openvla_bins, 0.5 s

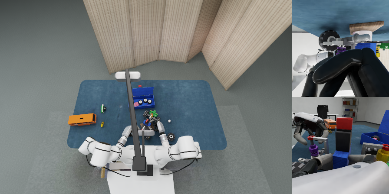R 33 248 1237, -95 -16 27, 27 -85 45, 31, tips -1 93 126, -16 120 152, -14 79 81, -30 80 71, -46 83 61. L -62 302 1207, 95 10 29, -5 -88 48, 32, tips 0 89 125, 20 120 148, 18 80 81, 34 81 71, 54 79 71. Camera 1288, -1 -48 -88

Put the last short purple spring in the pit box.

128 128 128 128 128 128 0 128 128 128 128 128 128 128 128 128 128 128 128 128 128 128 137 129 130 129 126 128 103 128 128 128 128 128 128 128 128 128 128 128 128 128 128 128
